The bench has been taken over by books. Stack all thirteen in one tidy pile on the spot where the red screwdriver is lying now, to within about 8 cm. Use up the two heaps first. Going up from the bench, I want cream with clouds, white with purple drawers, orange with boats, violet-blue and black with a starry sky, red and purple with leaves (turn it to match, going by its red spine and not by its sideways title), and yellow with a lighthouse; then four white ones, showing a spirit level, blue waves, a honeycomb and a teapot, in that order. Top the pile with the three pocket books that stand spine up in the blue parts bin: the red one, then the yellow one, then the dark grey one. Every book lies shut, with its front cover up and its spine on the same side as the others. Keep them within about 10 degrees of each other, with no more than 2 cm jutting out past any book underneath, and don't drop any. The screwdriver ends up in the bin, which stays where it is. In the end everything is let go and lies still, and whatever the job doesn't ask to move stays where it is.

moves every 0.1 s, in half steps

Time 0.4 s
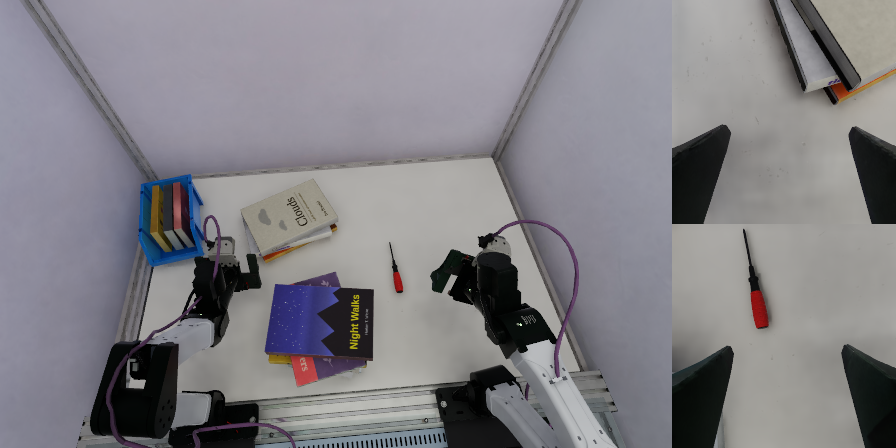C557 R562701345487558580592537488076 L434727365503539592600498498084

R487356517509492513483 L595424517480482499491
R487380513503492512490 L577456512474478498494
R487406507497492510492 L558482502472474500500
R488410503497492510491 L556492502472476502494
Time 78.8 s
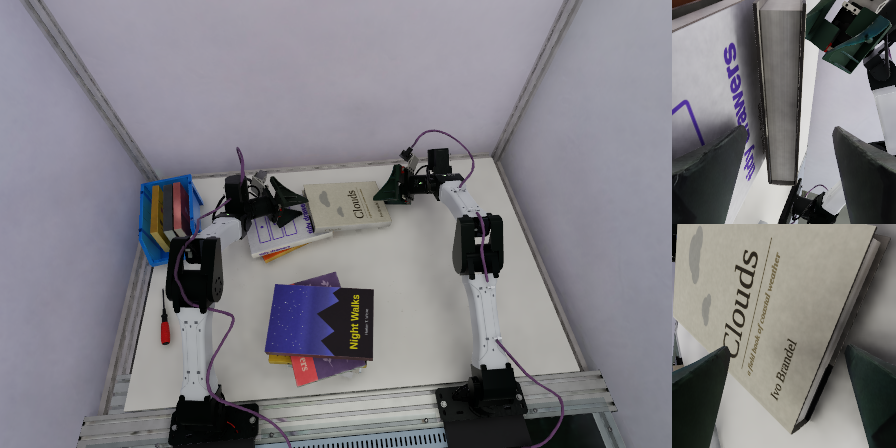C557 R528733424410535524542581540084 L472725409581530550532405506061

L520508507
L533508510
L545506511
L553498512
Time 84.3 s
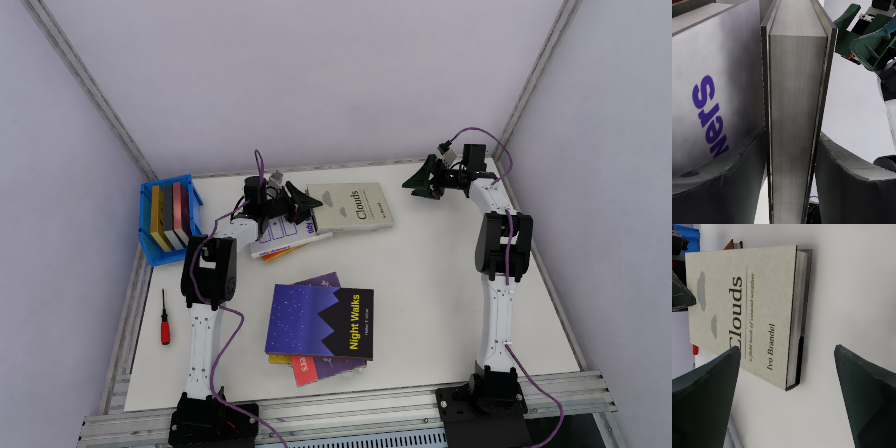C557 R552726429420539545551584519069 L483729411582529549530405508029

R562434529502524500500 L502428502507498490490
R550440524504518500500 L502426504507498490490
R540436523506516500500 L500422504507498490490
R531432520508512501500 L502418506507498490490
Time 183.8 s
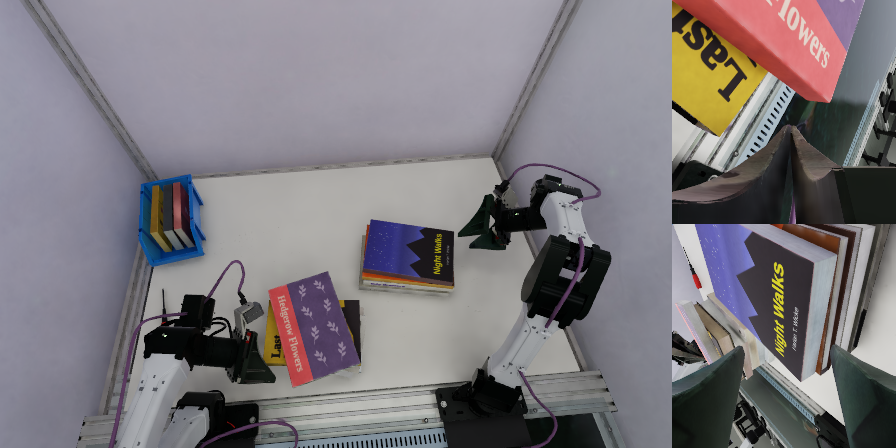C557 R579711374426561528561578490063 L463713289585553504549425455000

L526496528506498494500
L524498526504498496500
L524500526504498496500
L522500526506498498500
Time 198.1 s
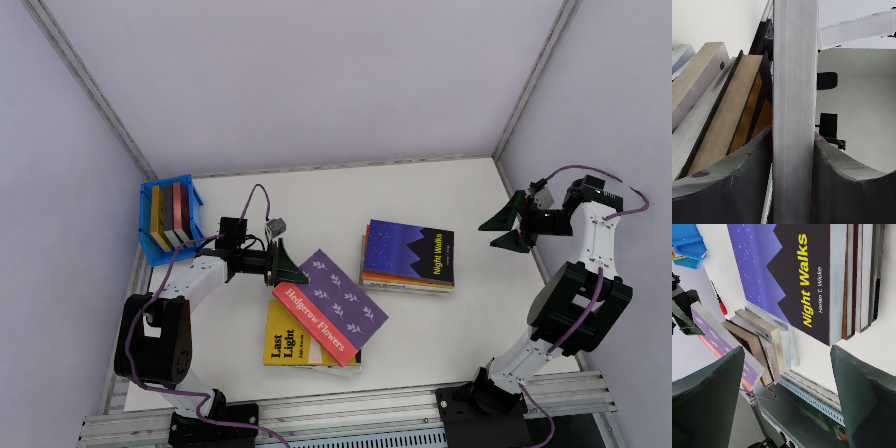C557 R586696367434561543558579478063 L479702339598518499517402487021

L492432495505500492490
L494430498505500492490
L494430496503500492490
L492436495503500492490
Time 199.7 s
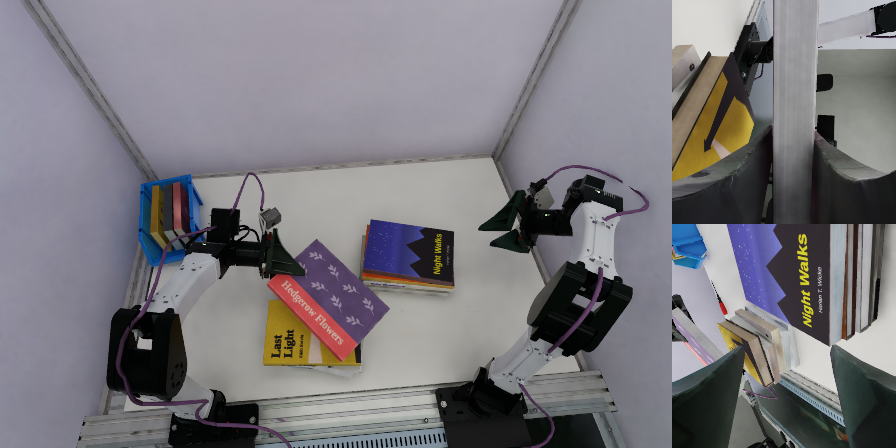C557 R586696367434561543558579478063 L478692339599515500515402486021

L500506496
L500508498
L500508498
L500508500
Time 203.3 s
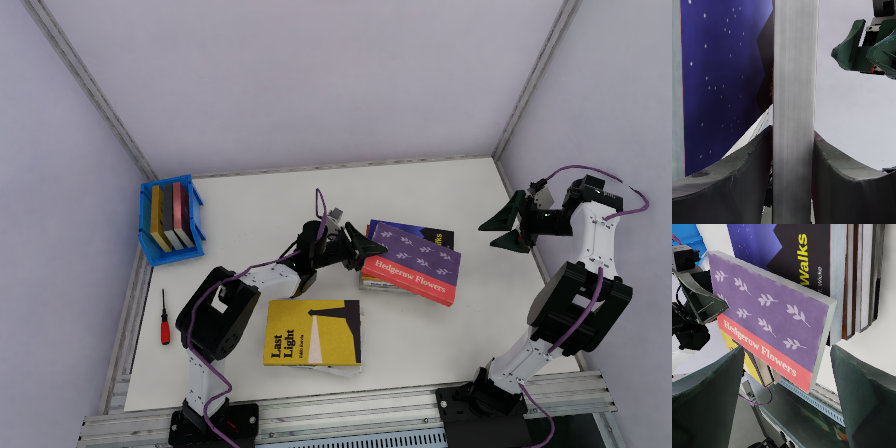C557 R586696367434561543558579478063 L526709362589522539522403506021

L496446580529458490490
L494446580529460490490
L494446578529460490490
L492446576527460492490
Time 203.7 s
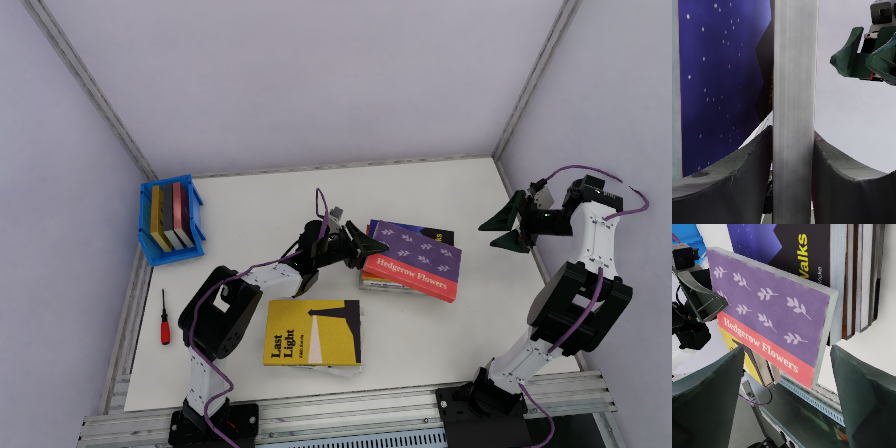C557 R586696367434561543558579478063 L527709364588522543522403505021

L489448567525464492490
L488450557523468492490
L491454545521476491490
L492458533519482491490
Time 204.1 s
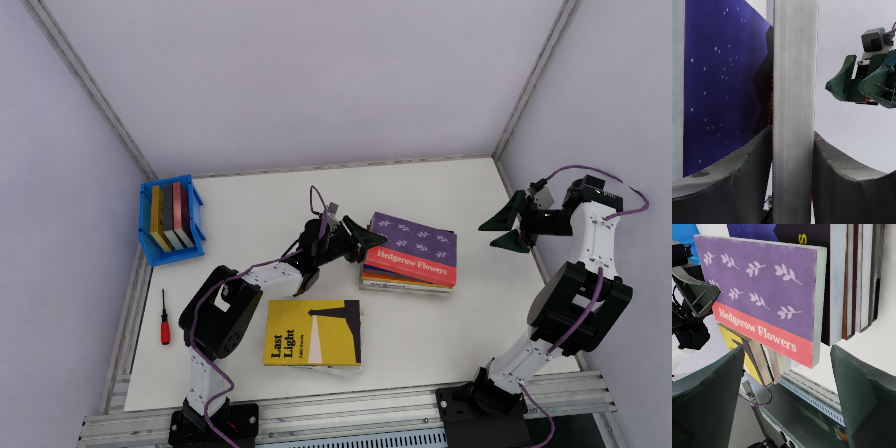C557 R586696367434561543558579478063 L526708369583520553522403503021

L496460524515488491490
L499462516513492491490
L501466508511496491490
L502472502509500493490
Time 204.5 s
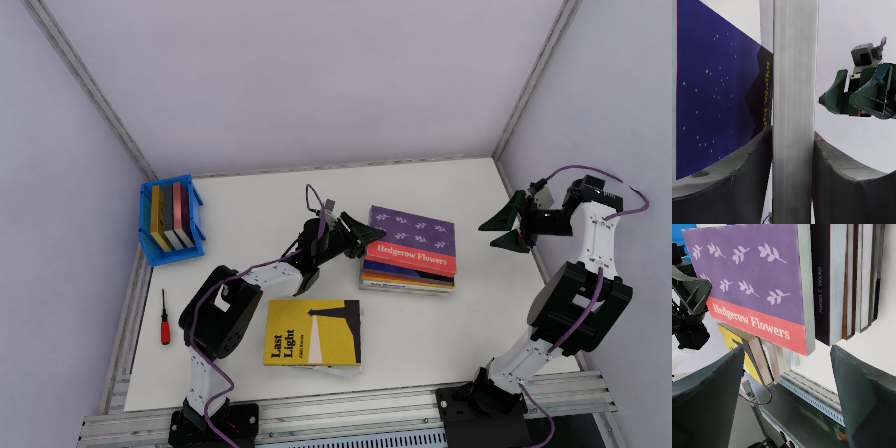C557 R586696367434561543558579478063 L525705372580516558520402499021

L502480498504502494490
L502488496
L502494496
L500498494
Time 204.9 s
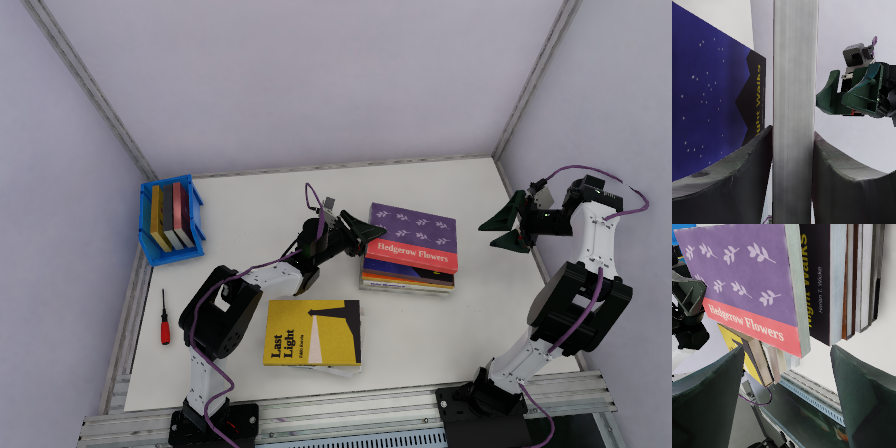C557 R586696367434561543558579478063 L525704372580514558519402497021

L500498494
L500498496
L500498496
L500500496
hold
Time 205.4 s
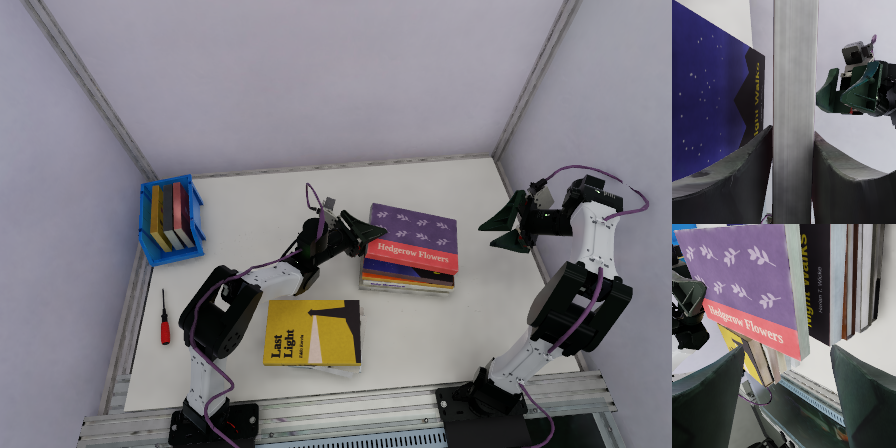C557 R586696367434561543558579478063 L526704372581514558518402498021

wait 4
L498512498
L496524494500498500490
L496534496
L496542496
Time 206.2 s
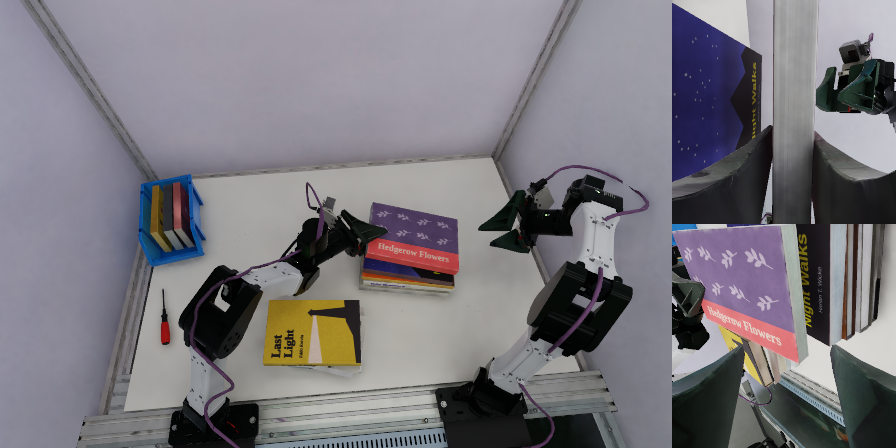C557 R586696367434561543558579478063 L526702372581512557517402496021

L496556496
L496570494496498504490
L494572494492498505490
L495564492491498507490
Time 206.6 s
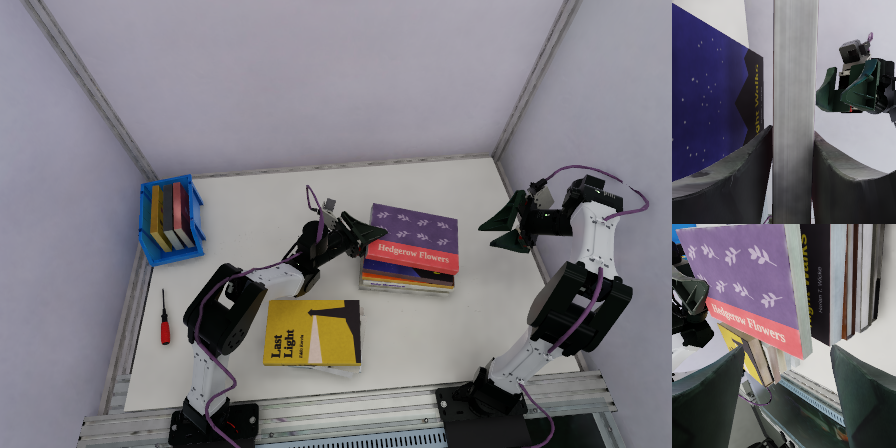C557 R586696367434561543558579478063 L526705372581510558516401495021

L495552492494498506526
L495544492496498506526
L495544492496498506524
L493558491491498509500
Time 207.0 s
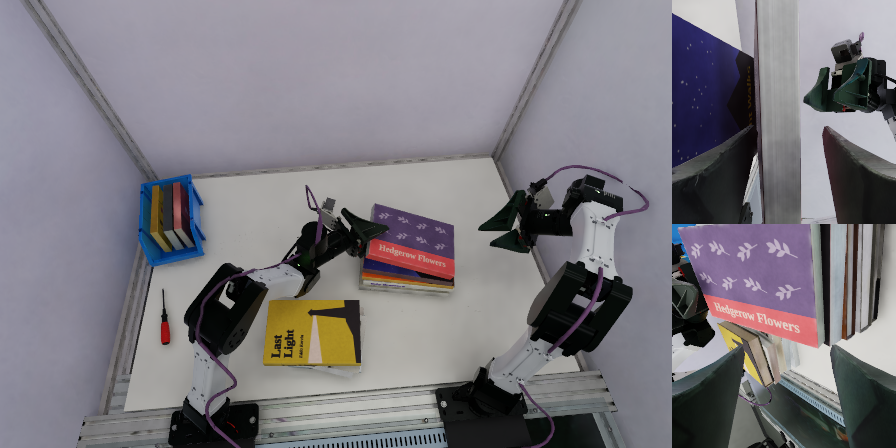C557 R586696367434561543558579478063 L526703372581506558513401493047

L493562491489498511500
L494558494489498511500
L498546498491498509500
L500532500496496522516
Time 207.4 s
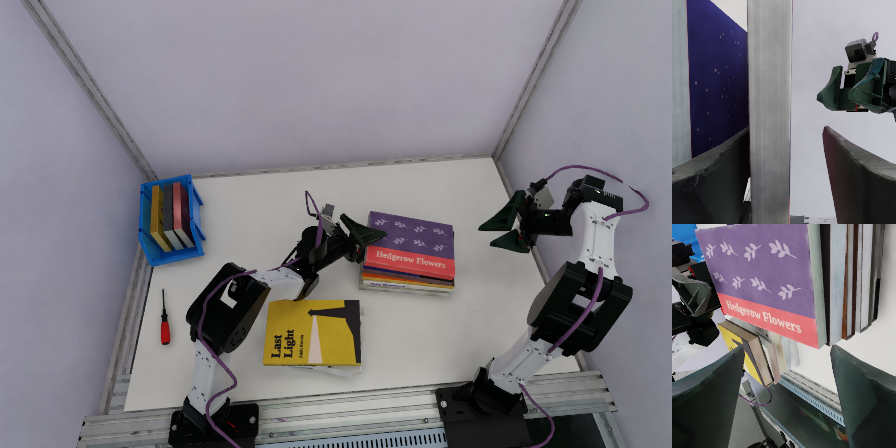C557 R586696367434561543558579478063 L525709371581511558516401496049

L500522502502494534516
L500516500505494544511
L502512500506496553500
L498514500506498559500
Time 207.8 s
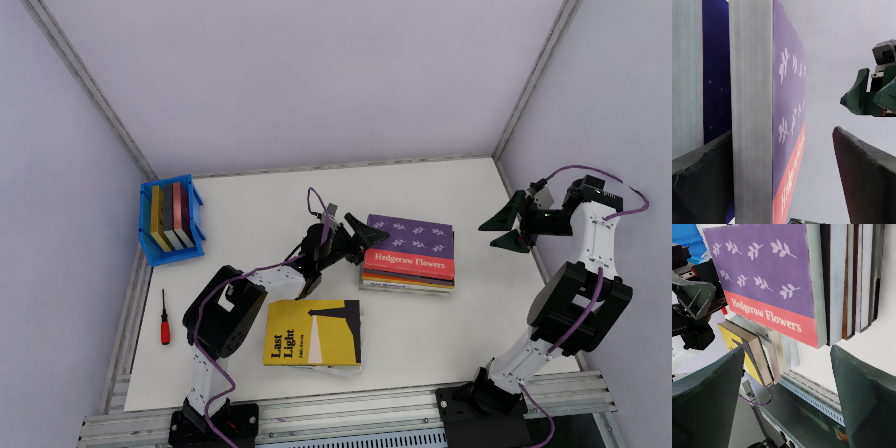C557 R586696367434561543558579478063 L526711371577521560530405495062

L494512502506498561500
L492510499506500561500
L490506499506502561500
L474506500502500548500
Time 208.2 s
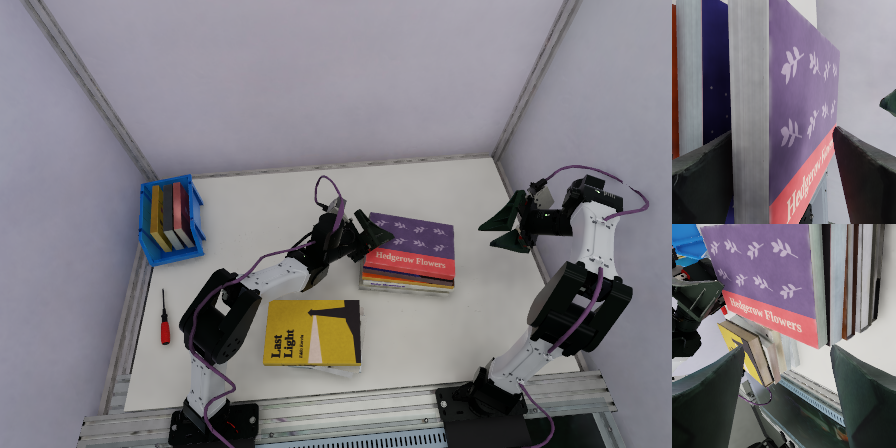C557 R586696367434561543558579478063 L527713372571536560551414491062

L458506499499500536500
L444504498498498524500
L438504501497498520500
L434504501497498516500
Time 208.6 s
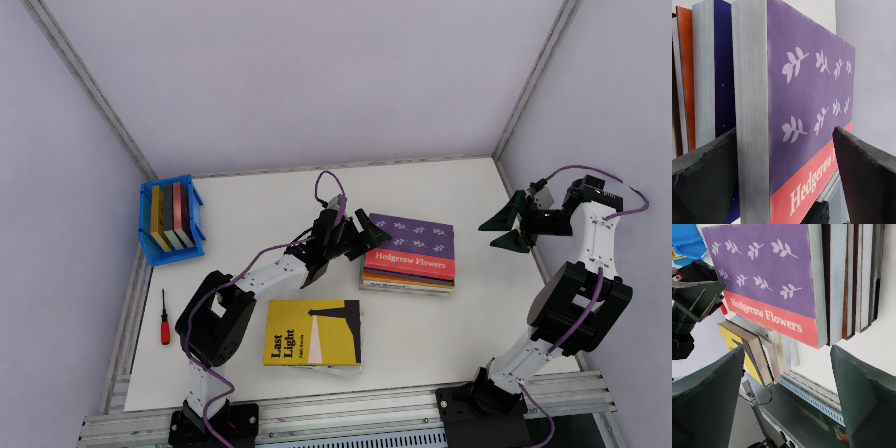C557 R586696367434561543558579478063 L524713372569541560558419490062

L432504503497498514500
L432504499497500512500
L438504497495500510500
L442488494495502508500
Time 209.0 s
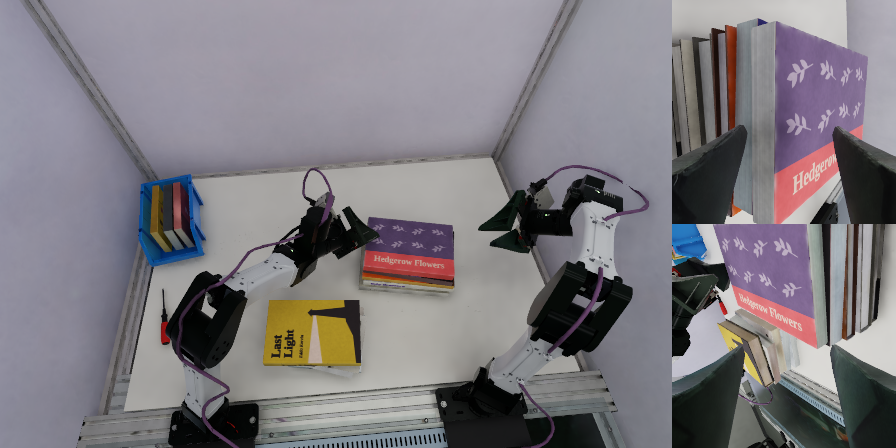C557 R586696367434561543558579478063 L516713374566543562560420491062

L450468492496504506500
L455458485495506508500
L457460481493506510500
L467478482491504509500
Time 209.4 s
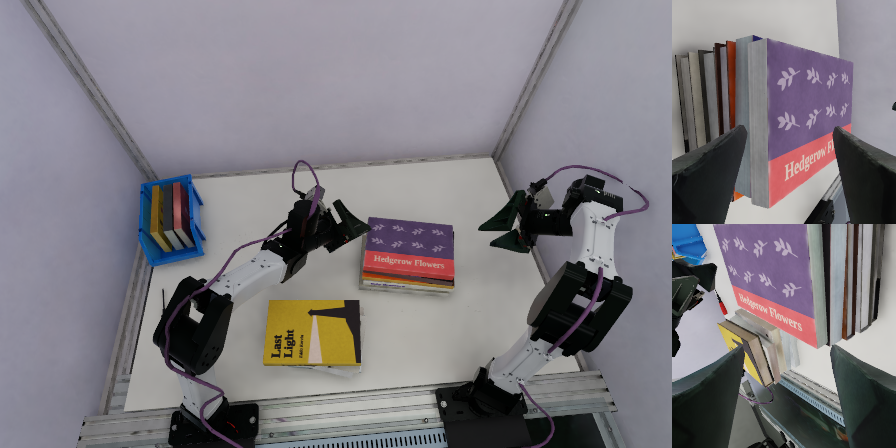C557 R586696367434561543558579478063 L511706375566541563559420489062

L477490484489504509500
L485498485491504507500
L487500487491504507500
L487496489493504508500
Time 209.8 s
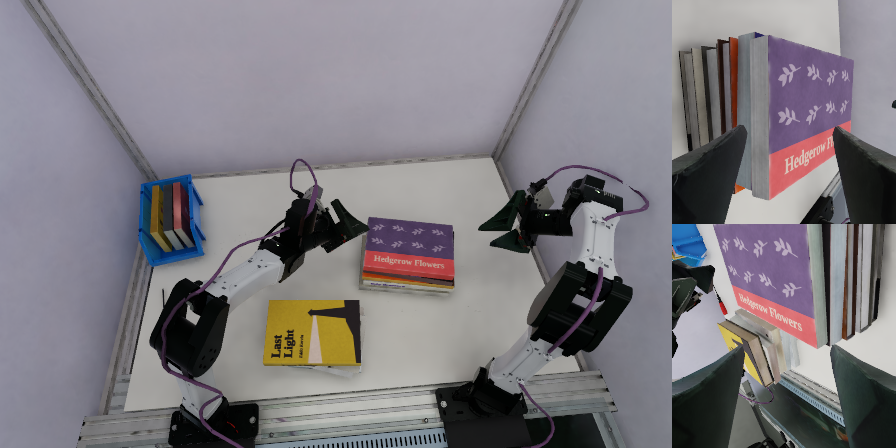C557 R586696367434561543558579478063 L510706375566542562560421490062

L487496489493504508500
L487496489494504506500
L489496491496502504500
L493500491496502504500
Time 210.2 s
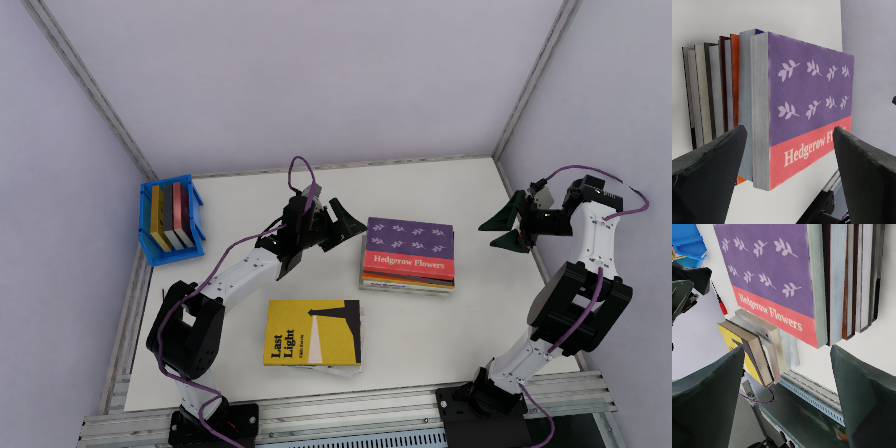C557 R586696367434561543558579478063 L509704374566543561561421490062

L498508494
L500510496
L500508500
L502506502
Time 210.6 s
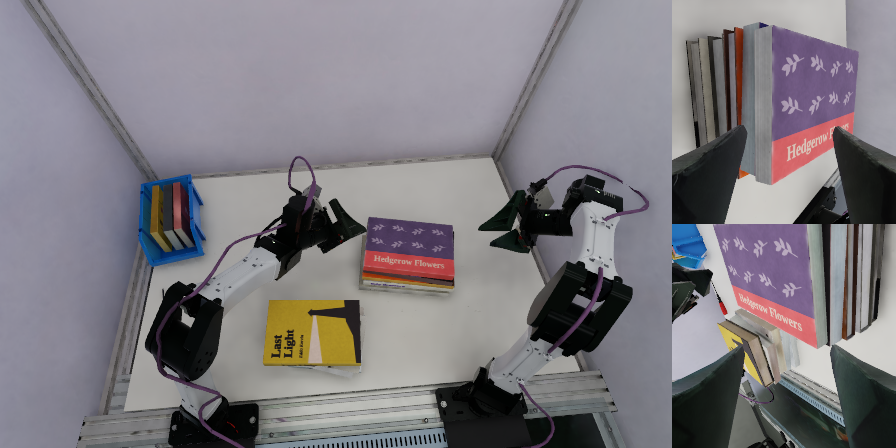C557 R586696367434561543558579478063 L508705373566546560562422491062

L502504502
L502502502
L502502502
L502502502
L502502502
hold
L502504502
L502504502
hold
R481500483504494500493 L475500486498500500500
R460498465508490501493 L450496470496504500500
R457496463510490501494 L448496466
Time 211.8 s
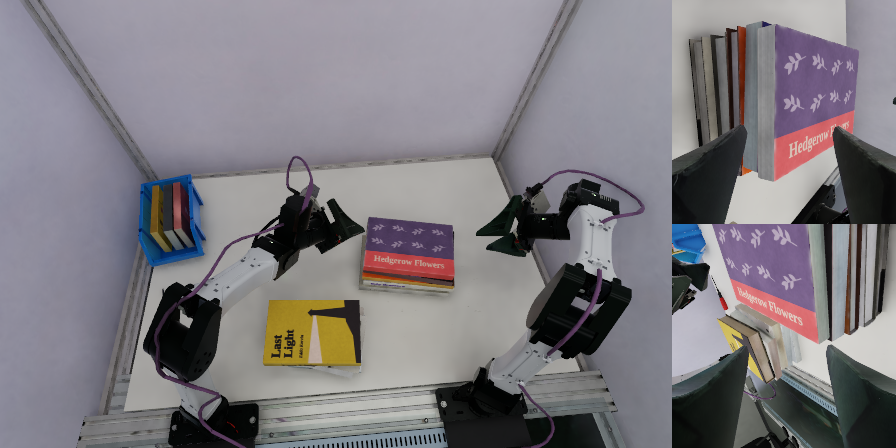C557 R583697364432561541557579477056 L506705373566545559562422491062

R446496464518488499488 L431494453496506502500
R442500472522490500488 L428498443496508504500
R430510467524488502492 L419510432493510508500
R449504484520492503500 L438518441491508507500
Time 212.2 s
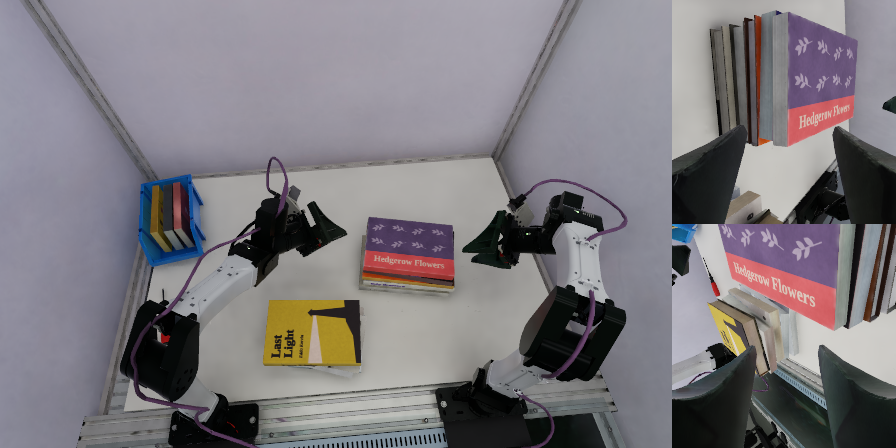C557 R573699355430560539559579485045 L495701368567544559561422489062

R451502488522494506488 L438518441491510509506
R447504490522494508488 L437520435489512509506
R429514477519492509491 L423524424485514511505
R447502488518494507500 L438522437487510509500
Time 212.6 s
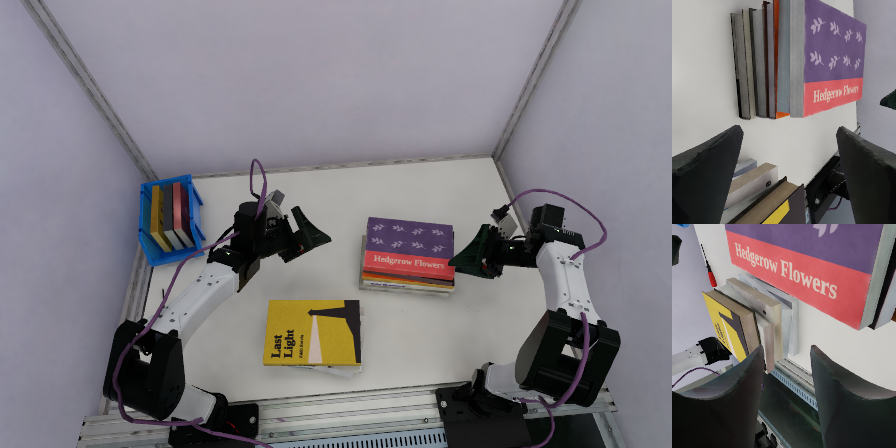C557 R564702350427557539559581492033 L485699363567547558563423488067

R451498490521494510489 L441520436487512509500
R449502490521496512489 L441524428485514511500
R432512475519492513492 L430528417481516511500
R447502486517494511500 L443526430483512509500
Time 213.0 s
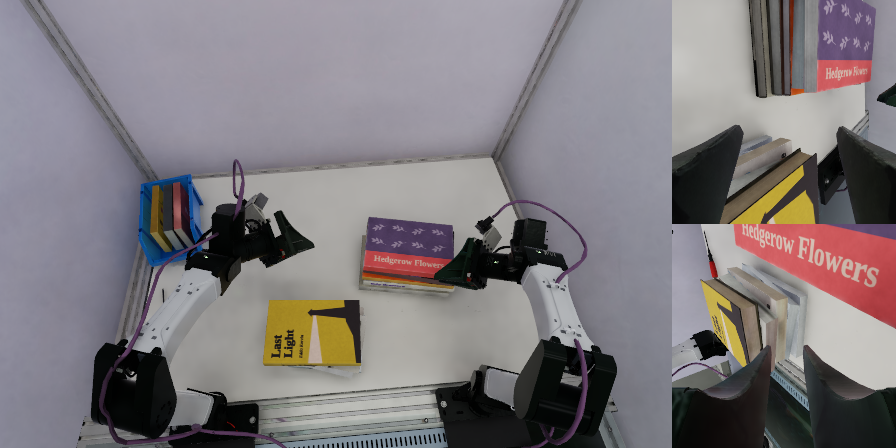C557 R554704344424552539556583499023 L475697358567549556566426487067

R449496490521492510490 L443526426483514507505
R447500490521492512490 L446530418481516507505
R432510473519488511493 L435530407479518507500
R449502484517492511500 L450528422482514505500
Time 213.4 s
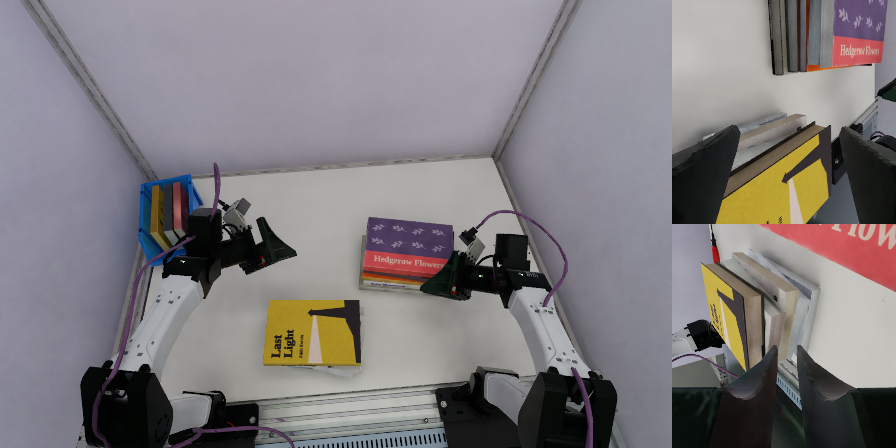C557 R545707338420548537554584507013 L464696352567553553568428487072

R453496489519492511495 L454528414480516501500
R451500486521492510495 L457532409478518498500
R436510469519486509500 L445532400476518496500
R453504481518490507500 L458530415480514495500
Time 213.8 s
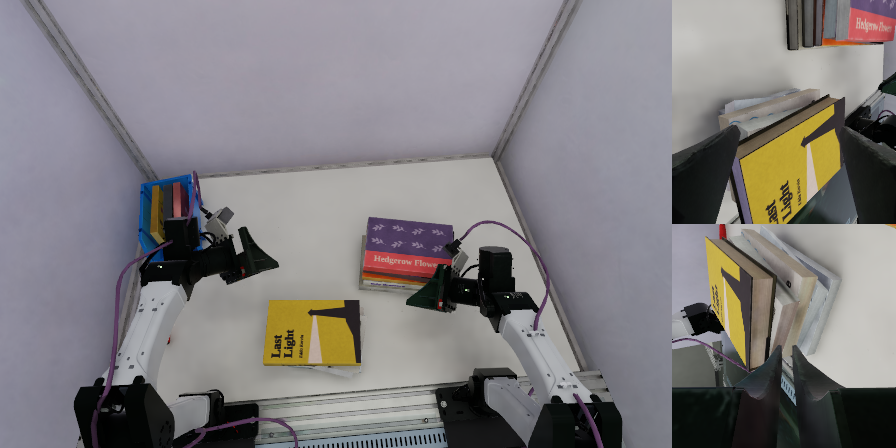C557 R536709331415542533549586516007 L455697345567555549569428487072

R457504491520494505500 L469536407479516490500
R455510491520494505500 L475544400477518484500
R440520474520488503500 L468548389473520480500
R457508487518494503500 L479538408477514482500
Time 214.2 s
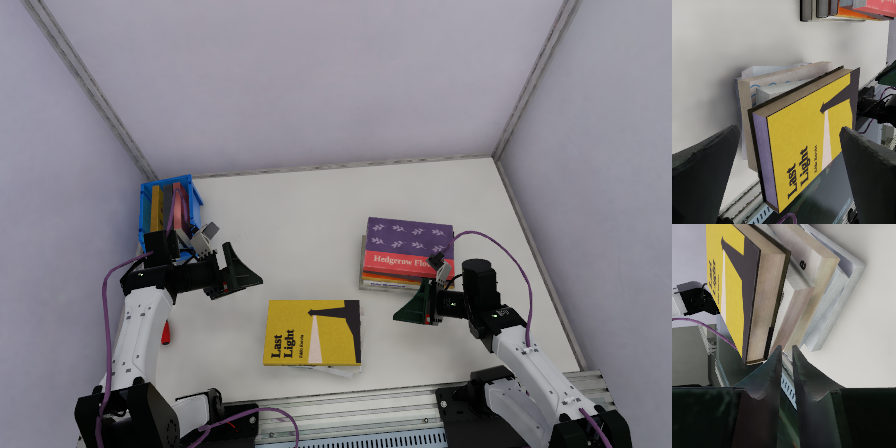C557 R528713323412539527545586525007 L447701337570556545567427488072

R458504499520498503494 L493544407478516474505
R458508501520500503494 L503558404474518468505
R445518488520494501500 L502570396471516462500
R460510497518498503500 L504552416474510468500
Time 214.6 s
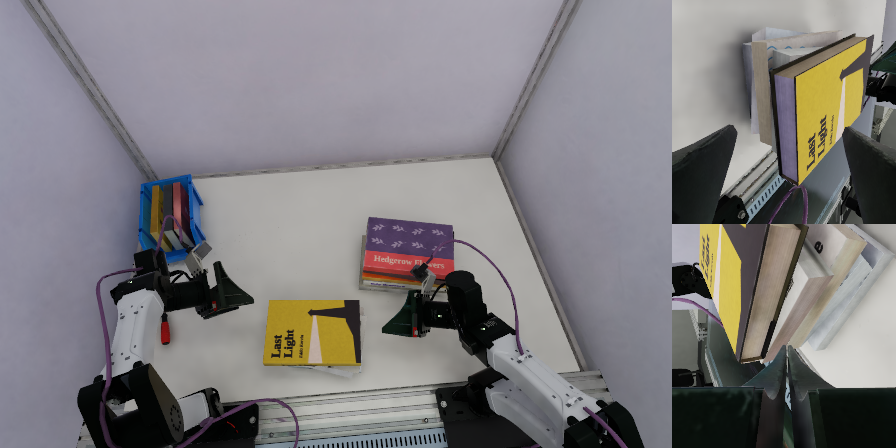C557 R521716317410538521543584532000 L442709327576554538561421491076

R467502514518504503500 L524548422475512464500
R470502524516508505500 L539550427475514462500
R465510517514504503500 L544560425471512456500
R469506518512506505500 L537542437473508464500
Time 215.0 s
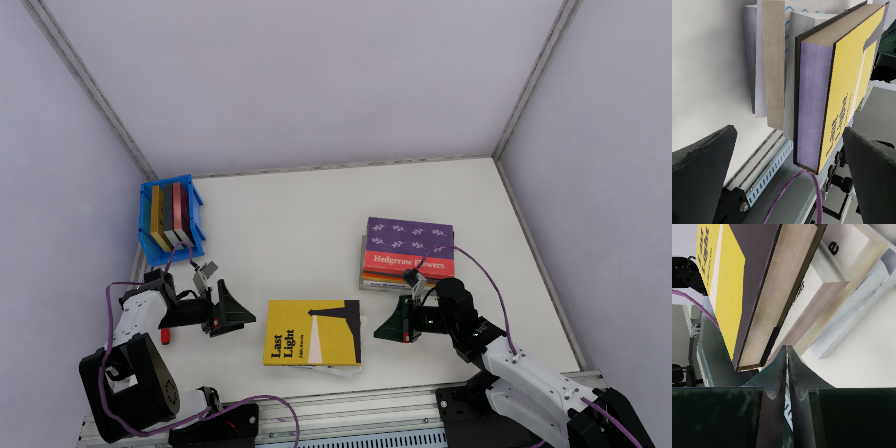C557 R517719316410537521543583536000 L444720320583548528551414495076

R472498524510508505500 L527512456484504473500
R476488528512510505500 L520488473491500481500
R476482528512508507500 L520484475491498481500
R474482526510508507500 L520486475487498481500
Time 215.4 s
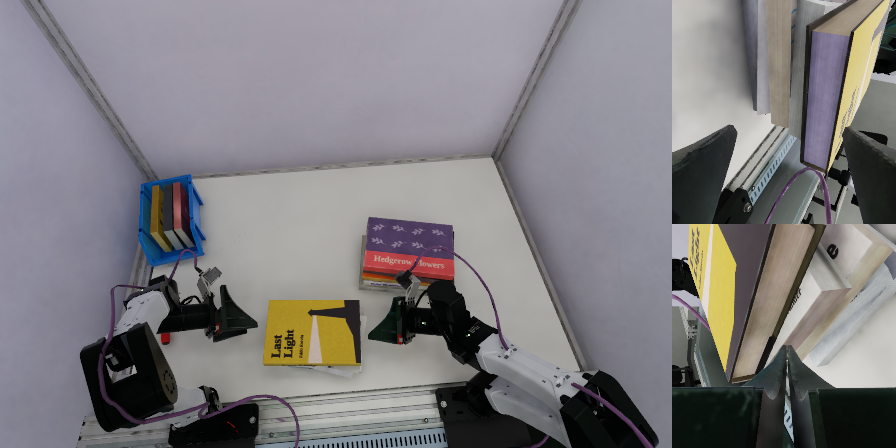C557 R514720316410538521544583535000 L445721318585545526548413494076

R474482526510508507500 L520486475487498483500
R472478526512506507500 L518488475485498485500
R472476528512508507500 L514490479487498489500
R468474528512508507500 L509494487490498493500
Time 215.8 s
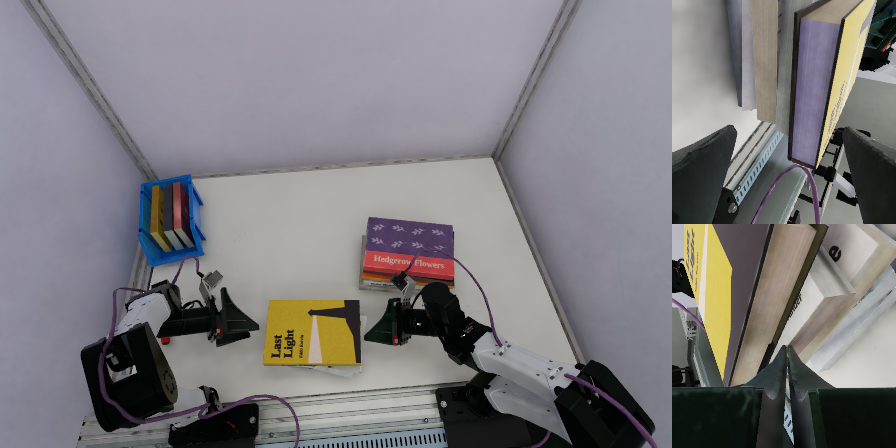C557 R512722315410539521544583535000 L447720316588541525543410498076

R464470529511508509500 L505496492494500496500
R462468531513506511500
R460468531513506511500
R458468531513506511500
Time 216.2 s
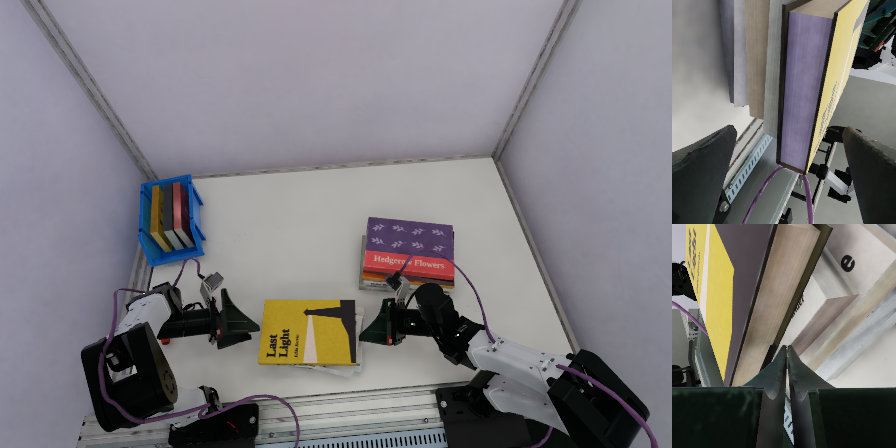C557 R508722315410539520543583535000 L448719315588540524541409500076

R458468529513506511500 L498502504
R458468529513506511500 L498502504
R458468531513508511500 L498502504
R466468530511508509500 L498502504
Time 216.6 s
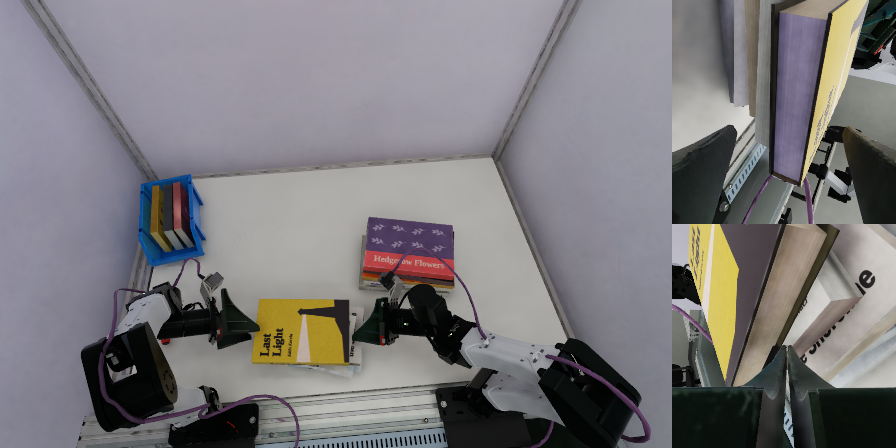C557 R504721316409537520542583536000 L448719315588540524541409500076

R474470530511508509500 L498502504
R480470529511508509500 L498502504
R482472529511508509500 L498502504
R488468529509508509500
R494464528510508507500 L498500504
R500462526510508507500
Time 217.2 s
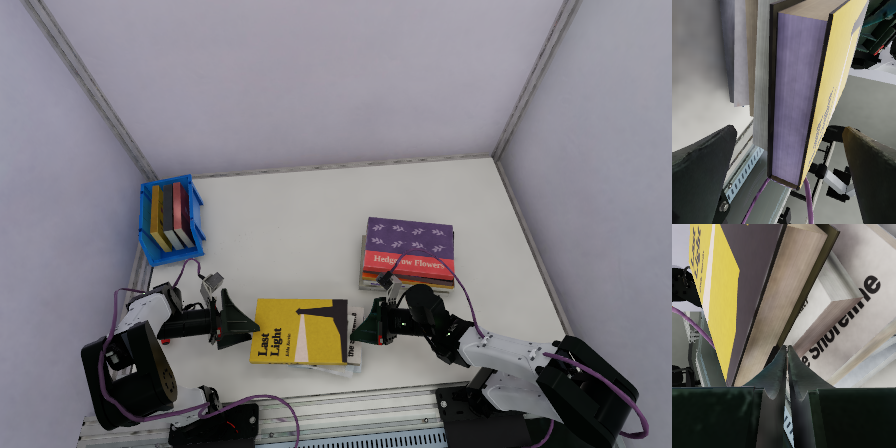C557 R503720316410537521543583536000 L448719315588540524541409501076

R506460527510508507500
R510464523508506505500
R515474517504504500500
R511480513
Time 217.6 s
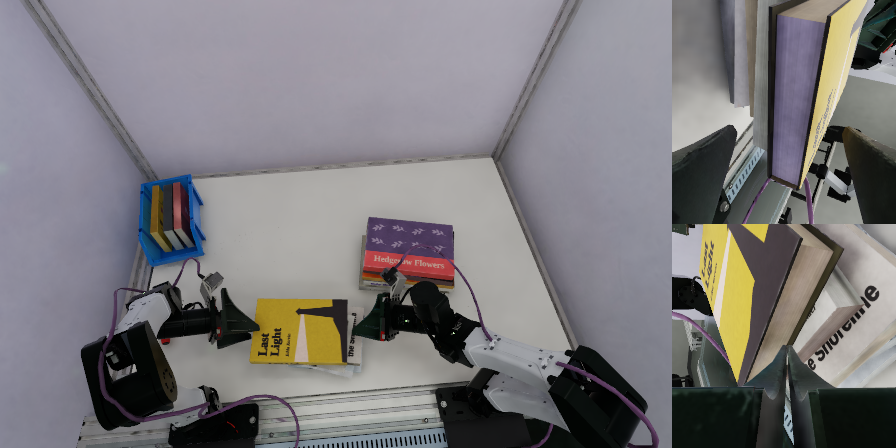C557 R505717318410536524543583536000 L448719315588540524541409500076

R505484508
R502486506
R500486506506498502500
R497482508508498505500
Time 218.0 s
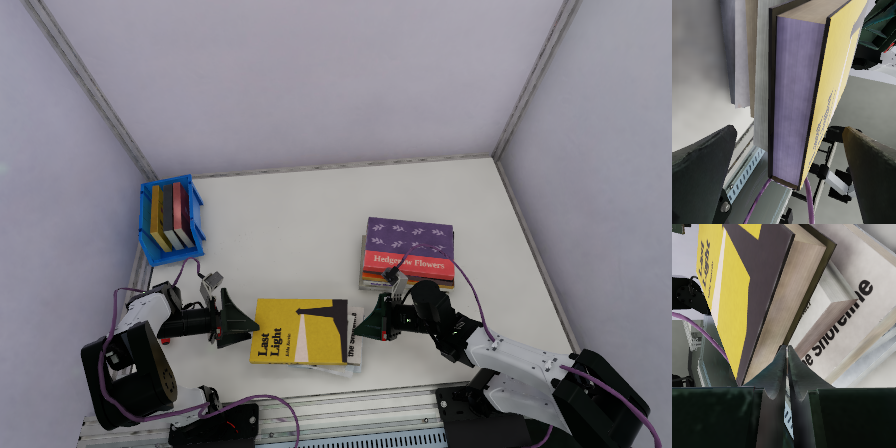C557 R506717318411538524544583535000 L448719315588540525541409500076

R497482510508498505500
R497482508508500505500
R497484508506500504500
R498490504
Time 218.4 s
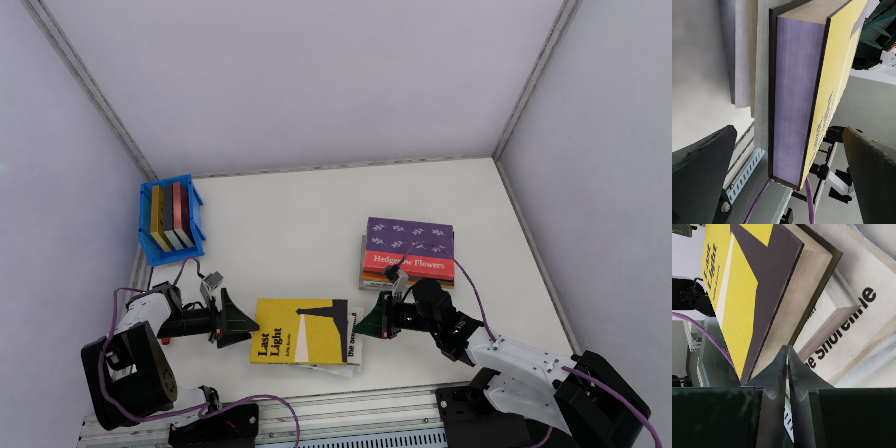C557 R506716319410536525543582537000 L448719315588540525541409500076

R498494504
R498496502
hold
hold
R511478483500500498500 L504502504
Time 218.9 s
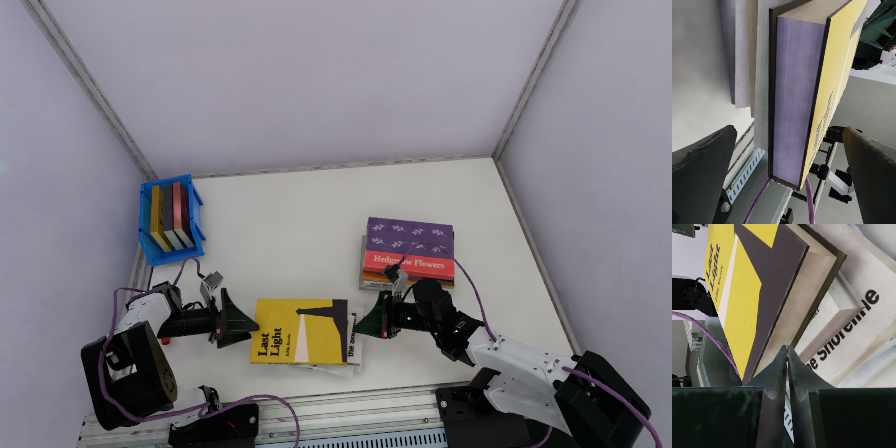C557 R506715319410535525542582537000 L447719315588540525541409500076

R525460464498498496500 L509502509500502502500
R532448442497498492500 L523502510
R535456428491498485500 L538500507500502500500
R531490426482498479500 L542498505
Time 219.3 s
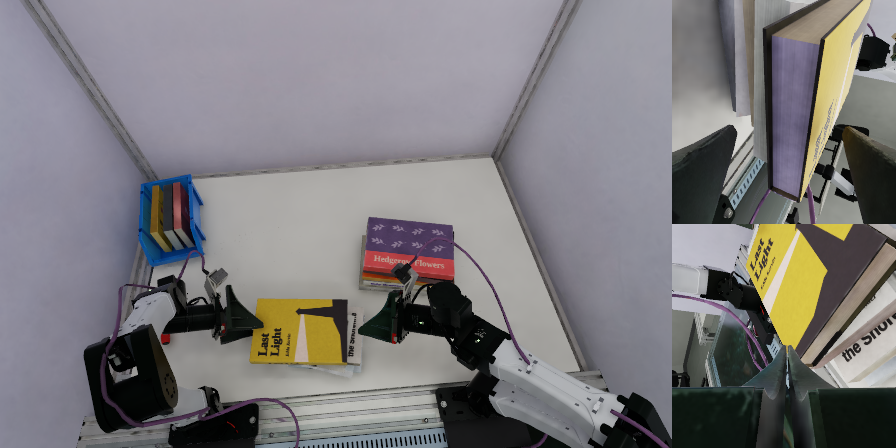C557 R508700311407528524536582545000 L450720317588542523544410497076

R537508431476500470500 L546500499
R541508437476504468500 L546502497496496496500
R540498441478506470500 L546502497494496494500
R545492439480506470500 L532500498494494494500
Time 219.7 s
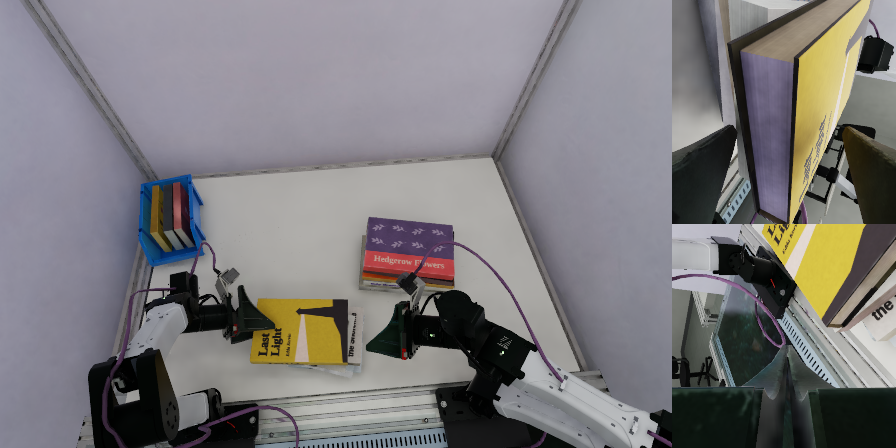C557 R511693301408534520540581544000 L456720317587543524545411495076

R550492442482508469500 L518500499494494494500
R552494446482508467500 L512500495492496493500
R543512467484510471500 L509490491493498483471
R531536488484512473500 L505480488494500475471
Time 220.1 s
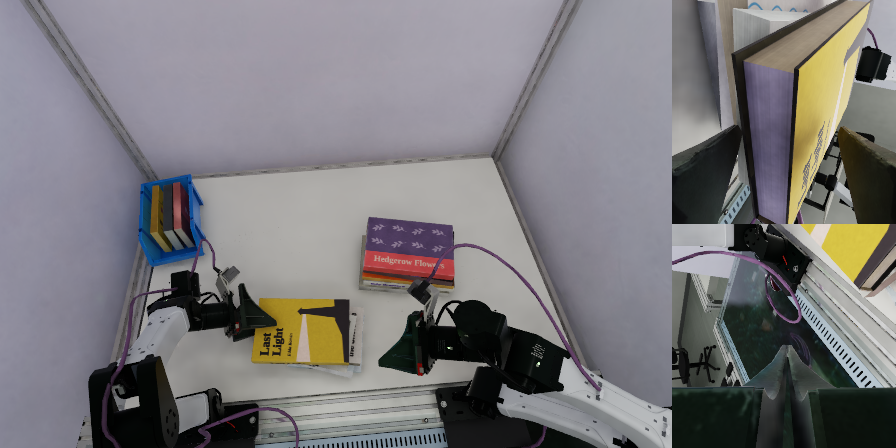C557 R516685293410539517543579543000 L457720319587543526545411496059

R522548502486512477500 L503468486494500468460
R516542503489510481500 L503456484493502457470
R512532501491508485500 L505440484494502451460
R510528503491506487500 L503432486494502451460
